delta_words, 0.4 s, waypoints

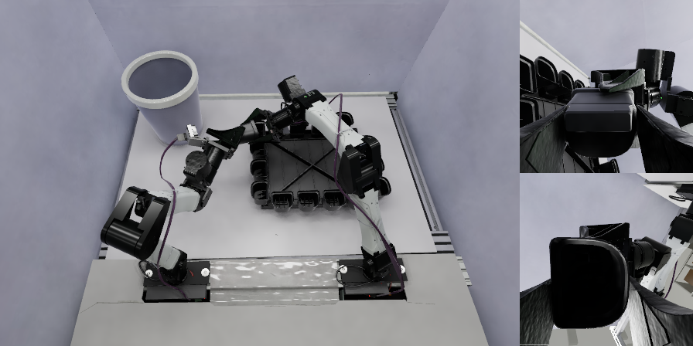R -41 727 556, -86 48 -18, 38 35 -86, 60. L -74 720 553, 35 -13 93, 31 -92 -24, 63. Camera 960, 0 87 49, 100 1 0

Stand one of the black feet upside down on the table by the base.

R tipaway 0 open 26 L close 41
